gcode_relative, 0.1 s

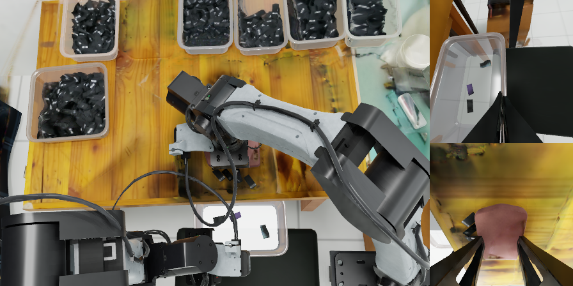R 228 22 20, 2 -3 -100, 100 5 1, 54. L 35 26 -47, 10 -63 -77, -99 -4 -10, 2. Camera -1 2 849, 28 6 -96, 2 -100 -6

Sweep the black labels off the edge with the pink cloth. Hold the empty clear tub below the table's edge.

T1 G91 G1 X-6.6 Y-0.1 Z0.3 A0.0 B0.0 C0.2 S30.4
T2 G91 G1 X0.0 Y0.0 Z0.0 A0.0 B0.0 C0.0 S0.0
